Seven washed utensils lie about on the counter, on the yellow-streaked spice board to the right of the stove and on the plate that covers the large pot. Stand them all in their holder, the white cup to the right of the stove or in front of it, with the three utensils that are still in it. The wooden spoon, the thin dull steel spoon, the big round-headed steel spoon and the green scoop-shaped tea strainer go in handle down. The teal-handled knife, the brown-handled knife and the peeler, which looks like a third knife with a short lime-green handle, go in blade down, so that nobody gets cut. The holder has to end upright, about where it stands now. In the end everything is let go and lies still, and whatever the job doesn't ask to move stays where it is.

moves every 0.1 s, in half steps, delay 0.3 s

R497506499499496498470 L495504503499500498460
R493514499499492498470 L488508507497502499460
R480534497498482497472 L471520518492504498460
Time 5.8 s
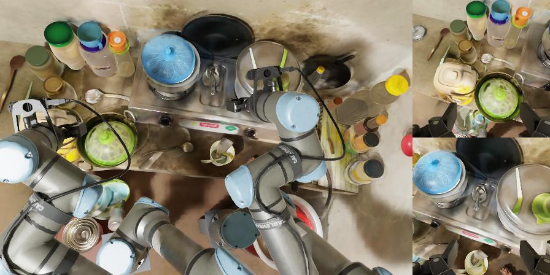C573 R552696336489587547598500522088 L425697309488587548597501522088

R472548495495474496488 L457528526489504497469
R453578489492456490500 L432550542483506494485
R442598486491442489500 L415564554479508491491
R429620484490432487500 L402578563476510490500
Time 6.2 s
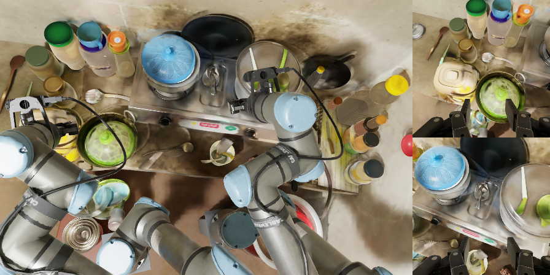C573 R548702336486589544594498534058 L419701313491590543598500520043

R429622482490432490500 L401582564479510491500
R426624482490432490500 L400586562480508493500
R425624480491432491500 L400586562483506494500
R428624478491432491500 L399586561484504495500
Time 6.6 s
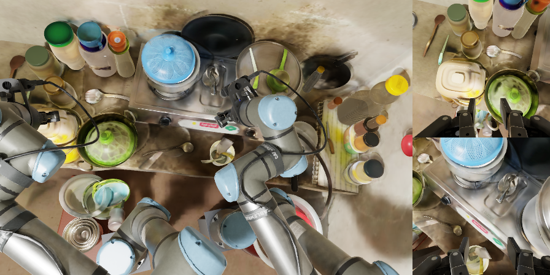C573 R536723333477592531572495569058 L402715323498595531599497515039

R430626477491432491500 L398586559485502497500
R431626474492432490500 L397588557486502499500
R430626473492430490500 L399590556486502499500
R426622470493428492500 L399594556488502500500
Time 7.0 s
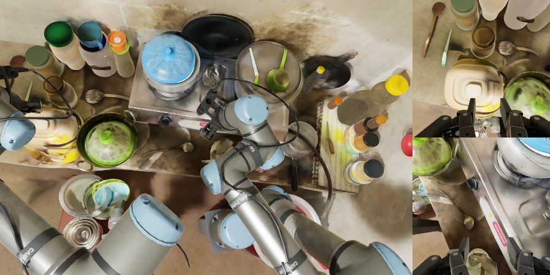C573 R523746329473595514537497593058 L383731334502598521599496513039

R424618471494426494500 L400594555487500501500
R433610473496438497500 L405596555488502502500
R443604476497448499500 L406598557485502502500
R463582484498470501500 L414604555488504502500
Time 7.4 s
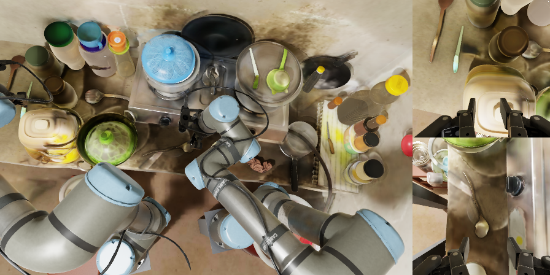C573 R510768324474597499492499600058 L365748344502599513599496513039

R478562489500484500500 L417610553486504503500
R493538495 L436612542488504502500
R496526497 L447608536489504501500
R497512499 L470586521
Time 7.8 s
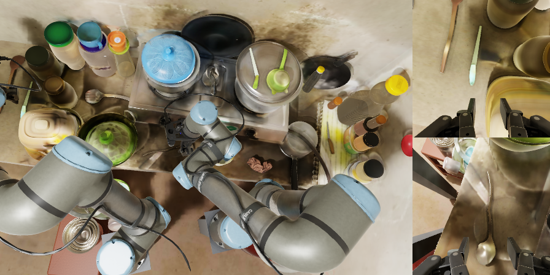C573 R503782321475597493474500596058 L350767354501600504599499511039

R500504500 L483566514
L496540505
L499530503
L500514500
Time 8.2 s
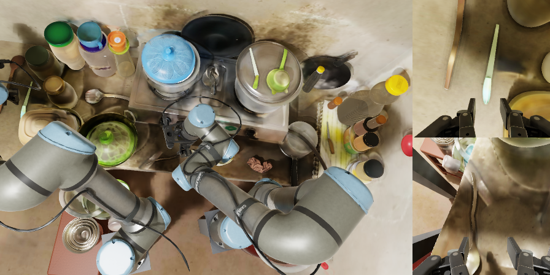C573 R503784320475597493474500596058 L344781357500600501600500510039

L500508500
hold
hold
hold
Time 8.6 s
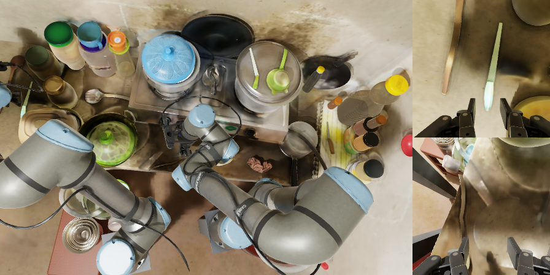C573 R503784321475597493474500596058 L344784358500600501600500510039

hold
R500504496500498500469
R501506490499496498469
R505514476503494496471
R509520467503494494487
R510530460504490491500
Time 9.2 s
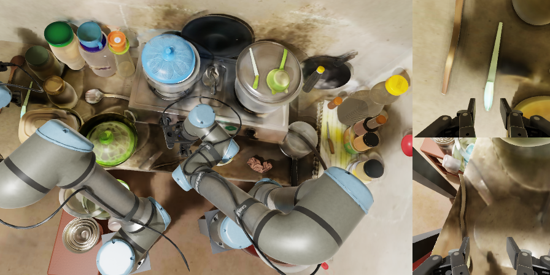C573 R503785320476597493473500596040 L344784358500600500600500510039

R510534460503488489500
R507534467502490492500
R504530475502494495500
R498526485
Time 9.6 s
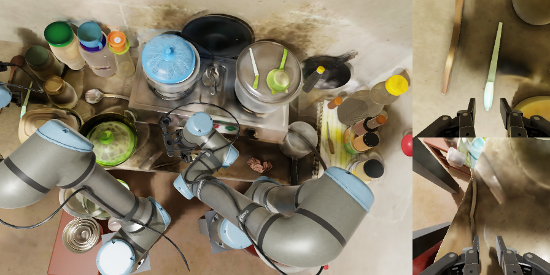C573 R505789313481598493467500594027 L344784358500600500600500510039

R499526487
R498524492
R499522494
R496516497
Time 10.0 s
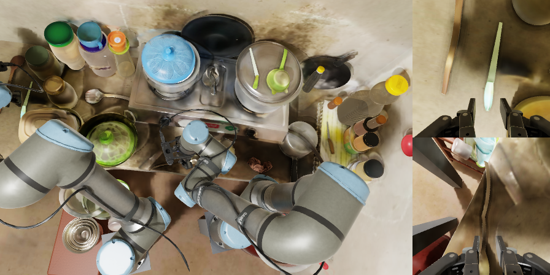C573 R506794310484598494465500594027 L344784358500600500600500509039

R497510499
R497504499
hold
hold
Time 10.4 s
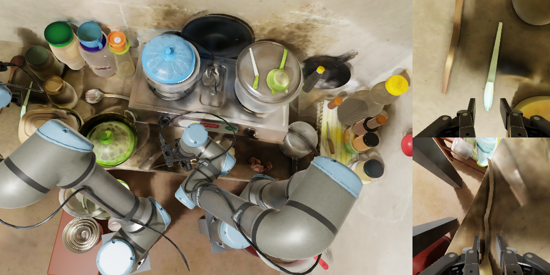C573 R506797309484598494465500594027 L344784358500600500600500509039

hold
hold
R500502500
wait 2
R500502500
hold
R500504500
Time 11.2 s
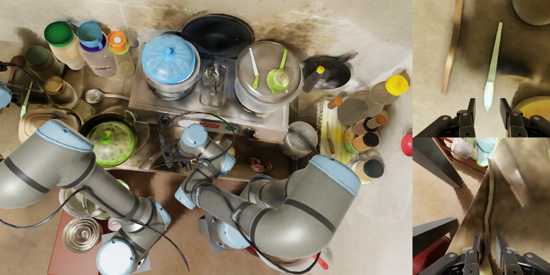C573 R505798309484598494465500594027 L344784358500600500600500509039

hold
hold
R500502500
hold
R500504500
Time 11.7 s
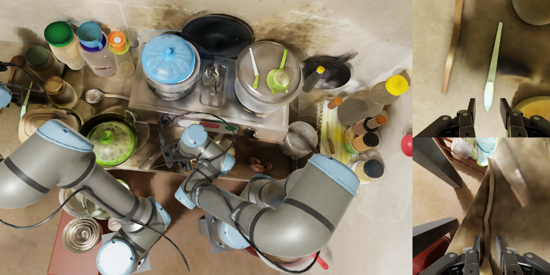C573 R505798309484598493465500594027 L344784358500600500600500509039

hold
hold
hold
R500502500
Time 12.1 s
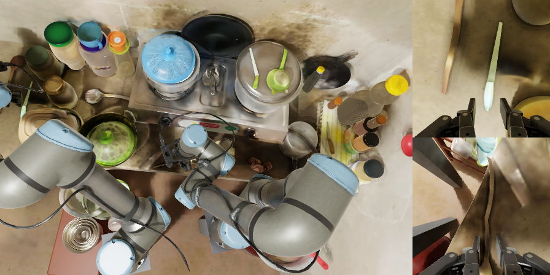C573 R505799309484598493465500594027 L344784358500600500600500509039

hold
R500504500
hold
hold
R500502500
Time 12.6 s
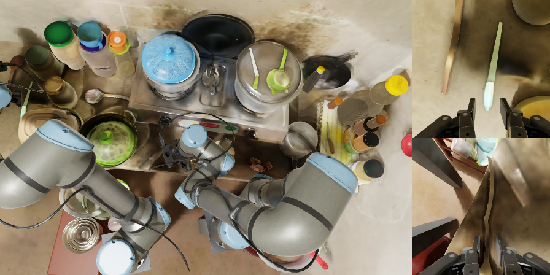C573 R505799309484598494465500594027 L344784358500600500600500509039

hold
R500504500
hold
hold
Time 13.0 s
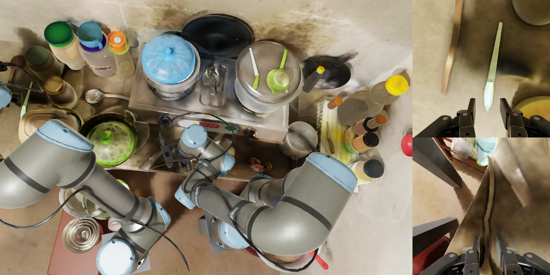C573 R505800309484598493465500594027 L344784358500600500600500509039

hold
R500502500
hold
R500504500
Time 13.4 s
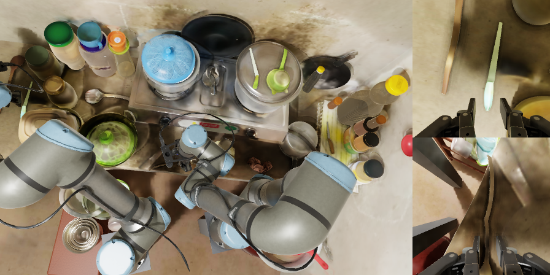C573 R505800309484598493465500594027 L344784358500600500600500509039

hold
hold
R500502500
hold
R500502500
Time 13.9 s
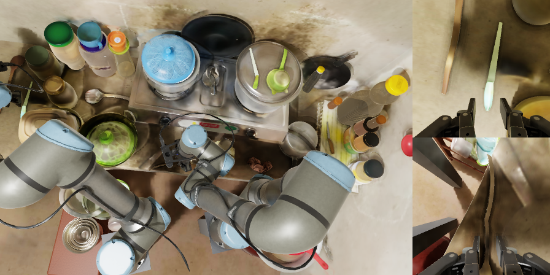C573 R505800309484598493465500594027 L344784358500600500600500509039

R500502500
hold
R500504500
R500500500
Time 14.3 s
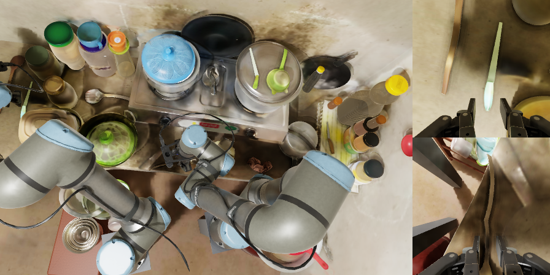C573 R505800309484598494465500594027 L344784358500600500600500509039

R500500500
R505496497
hold
hold
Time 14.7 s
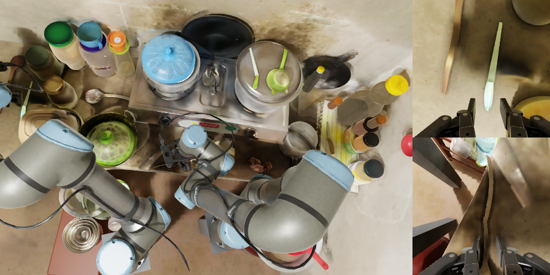C573 R505800309484598494465500594027 L344784358500600500600500509039

hold
R498498501500500500474
R498496501500500500474
R498498501500500500476
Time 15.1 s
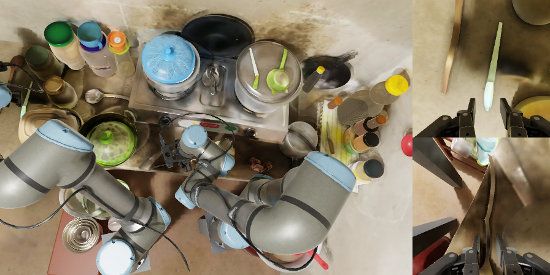C573 R506800309484598493465501594026 L344784358500600500600500509039

R500500500500500500492
R500500500500500500493
R500500500500500500493
R500500500500500500493
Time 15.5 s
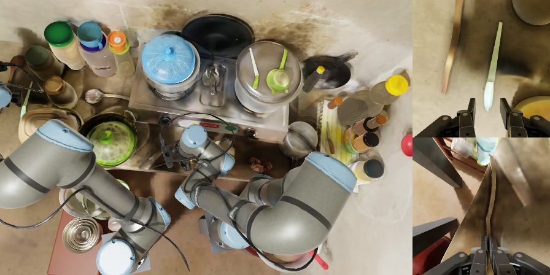C573 R506800309484598493465501594007 L344784358500600500600500509039

hold
R500496500
R500494500
R500484500
R498476501
R498460501500502500493
R499452503498506501493
R499436498493528499493
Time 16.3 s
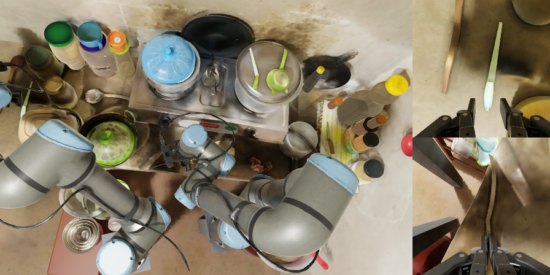C573 R506797309484599493465501594007 L344784358500600500600500509039

R502428495486548499493
R501436490479570496493
R503454489476578495493
R505468488474582494493
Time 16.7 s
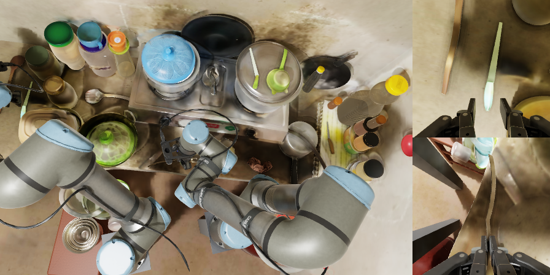C573 R506787308484598492479505598007 L344784358500600500600500509039

R506470490476582495493
R511468491476582495493
R514464492476584495493
R519458494476584495493
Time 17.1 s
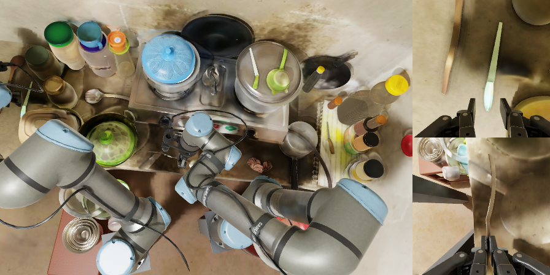C573 R507780307481597485528520594007 L344784358500600500600500509039

R522454495478584494493
R527450494478584494493
R528448493477582496493
R528448493477582496493
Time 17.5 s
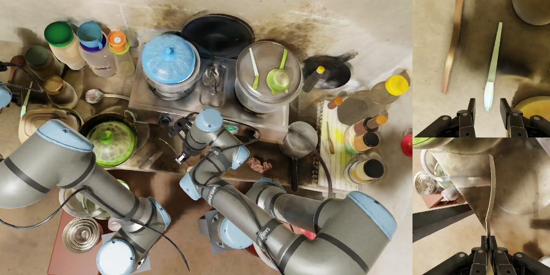C573 R511772305476596483577530557007 L344784358500600500600500509039

R528448493477584496494
R528448493476584495493
R527450492475584496494
R527450492475582496493
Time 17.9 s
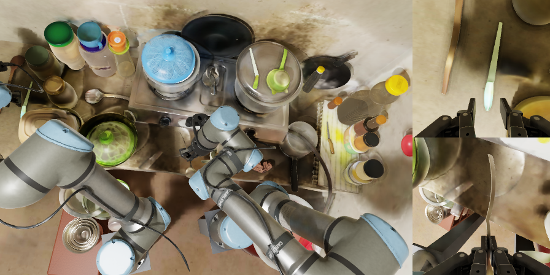C573 R515764304470594483594532513007 L344784358500600500600500509039

R527452492476582497493
R527452494476582497493
R527454494473582497493
R527454494471580498494
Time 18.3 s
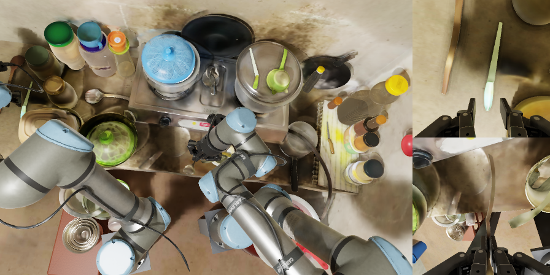C573 R521755303465593486587527459007 L344784358500600500600500509039

R527456494472578499494
R522462495478568501494
R518468495481556499493
R511478496488536500494
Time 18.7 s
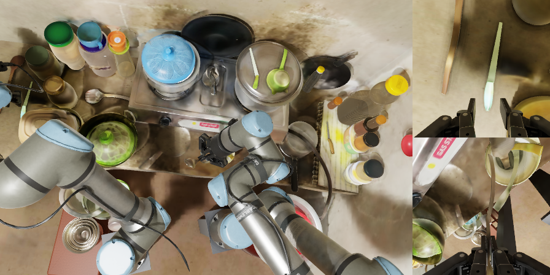C573 R526747302460591490555515418007 L344784358500600500600500509039

R508486498491524500493
R504494500496510500494
hold
hold
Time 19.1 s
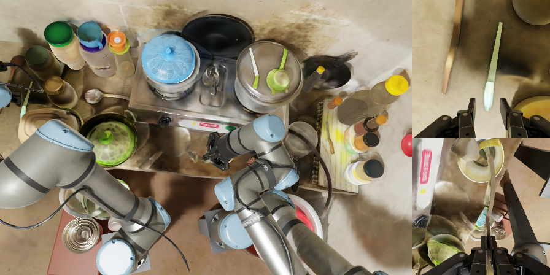C573 R528742301458590493530506405007 L344784358500600500600500509039

hold
hold
R500500500498500505494
R500500500498500513494
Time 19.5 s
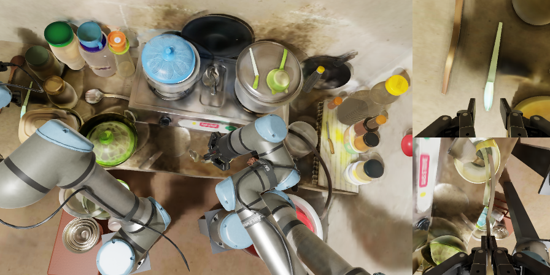C573 R528742301458590492529505404007 L344784358500600500600500509039

R500496500495498528494
R500492500494496538494
R498482501490498556494
R496476500489500568494
R504500507492504559494
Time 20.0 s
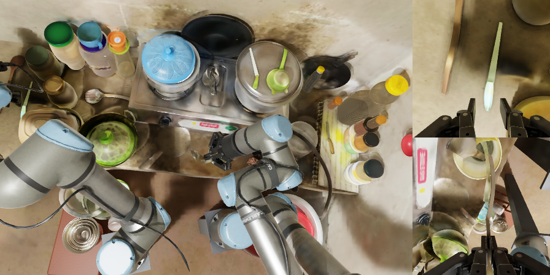C573 R528741301445583489529507405007 L344784358500600500600500509039

R514528513496504543494
R519548514499502519494
R520548512499500507494
R516542507
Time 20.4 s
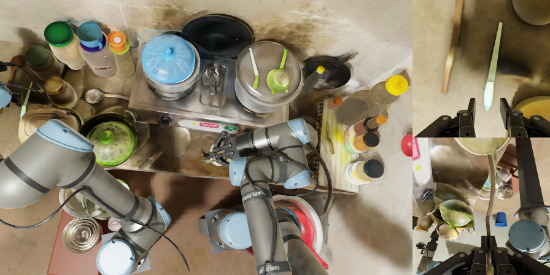C573 R529741302420558487525512404007 L344784358500600500600500509039

R515538506
R510528506
R509524504
R506516503
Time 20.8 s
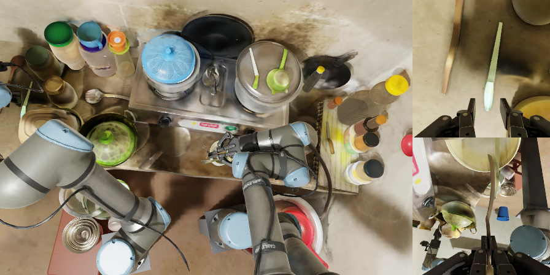C573 R532749304418555487524513404007 L344784358500600500600500509039

R504510500
R502504499
hold
hold
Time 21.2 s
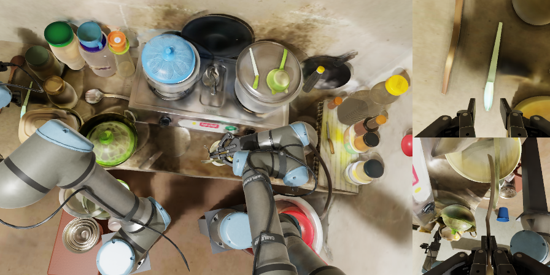C573 R533752305418555487524513404007 L344784358500600500600500509039

hold
R503506501
R504512503
R506516503
R506516503
R506514503
R506514503
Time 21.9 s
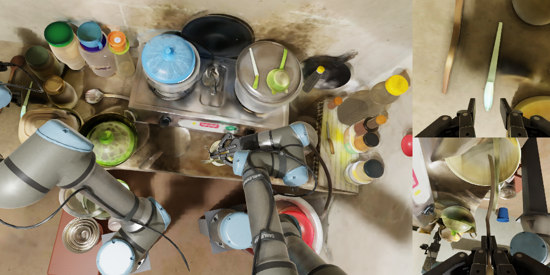C573 R534754305418555487524513404007 L344784358500600500600500509039

R505514502
R505514502
R505514502
R506514503
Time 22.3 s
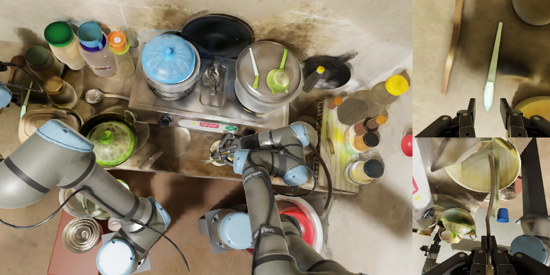C573 R535756305418555487524513404007 L344784358500600500600500509039

R506516503
R505516504
R506516503
R506514503
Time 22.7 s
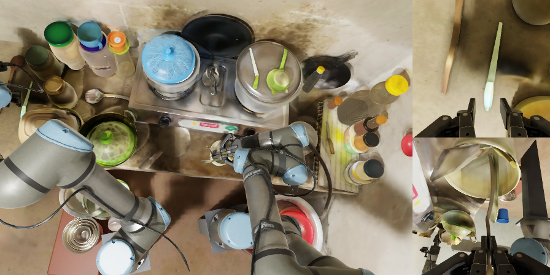C573 R536759306418555487524513404007 L344784358500600500600500509039

R506514503
R504514503
R505514502
R505516502
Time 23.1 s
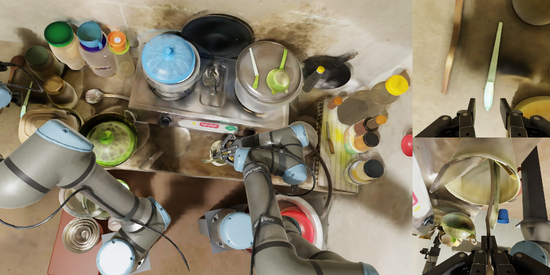C573 R537761307418555487524513404007 L344784358500600500600500509039

R506516503
R506516503
R506514503
R506514503
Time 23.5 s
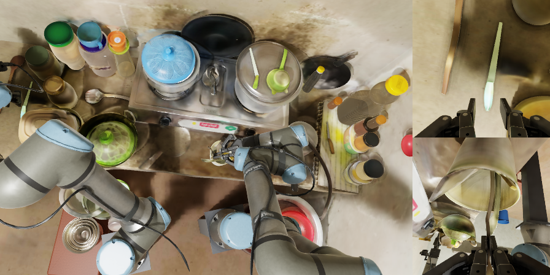C573 R538764307418555487524513404007 L344784358500600500600500509039

R506514503
R505514502
R503510501
R500504500
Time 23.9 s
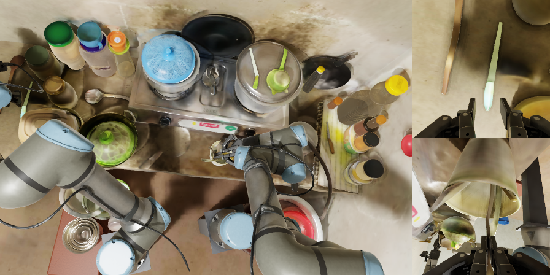C573 R539766308418555487524513404007 L344784358500600500600500509039

hold
hold
hold
R500500500500500500520
